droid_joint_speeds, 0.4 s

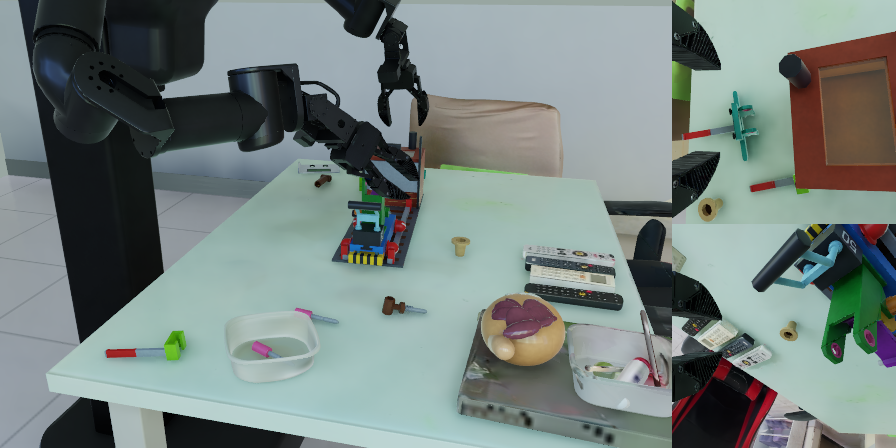R joints -23 -41 57 -114 66 11 41, 461 -19 192, 62 45 -63, 32 59 74, 30. L joints -101 88 -129 -107 -11 24 -55, 356 544 179, 10 21 -97, -100 3 -9, 77. Camera 648 -1114 556, -26 89 -37, 96 28 0

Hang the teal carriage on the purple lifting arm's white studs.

[0.00, 0.00, 0.00, 0.00, 0.00, 0.00, 0.00, 0.70, 0.34, -0.33, 0.11, 0.45, 0.46, 0.09, 0.22, 0.26]
